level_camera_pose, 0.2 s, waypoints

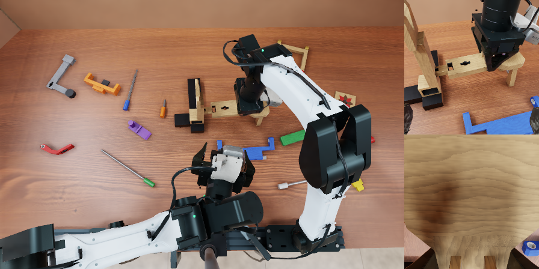R 123 706 321, -9 100 -1, 9 -1 -100, 48. L 56 598 152, 18 38 91, 98 3 -20, 94. Camera 787, 0 95 31, 100 0 0
R531676330491600499509499400048 L514649288518538591598503480094

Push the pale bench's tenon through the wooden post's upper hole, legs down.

R528677330491600499507500400036 L514649288518538591598502480094
